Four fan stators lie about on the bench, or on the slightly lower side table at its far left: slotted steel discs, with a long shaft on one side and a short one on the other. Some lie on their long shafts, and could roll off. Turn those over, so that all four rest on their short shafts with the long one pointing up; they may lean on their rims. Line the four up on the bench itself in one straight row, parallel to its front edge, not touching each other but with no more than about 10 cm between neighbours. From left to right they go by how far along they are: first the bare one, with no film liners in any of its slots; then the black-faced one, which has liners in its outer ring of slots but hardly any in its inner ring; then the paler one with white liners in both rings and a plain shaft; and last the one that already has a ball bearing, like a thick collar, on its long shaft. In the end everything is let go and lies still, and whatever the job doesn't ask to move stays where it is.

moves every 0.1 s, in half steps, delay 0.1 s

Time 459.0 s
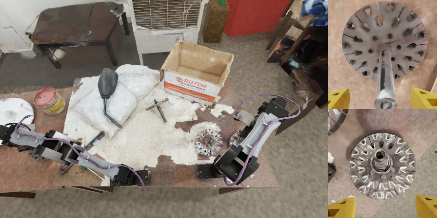C560 R600698333506599511570488570056 L325721325469594516591524534056

R493508506501498507500 L494540515
R493508506501498507500 L496538516
R495508507 L497534514
R495508507 L499530513
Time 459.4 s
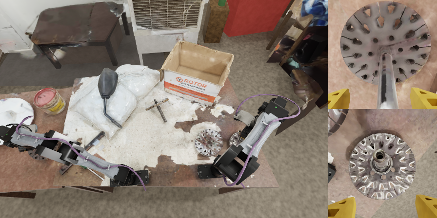C560 R600698333506599511570488570056 L324724326469594516591524534056

R495508507 L499526513
R495508507 L502524512
R495508507 L502526512
R496506505 L502526512
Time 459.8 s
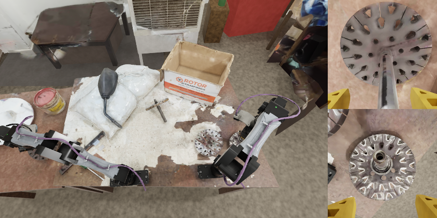C560 R600699333505599511570488570056 L324724326469594516591524534056

R497504503 L502526512
L502526512
L502526512
L503524510
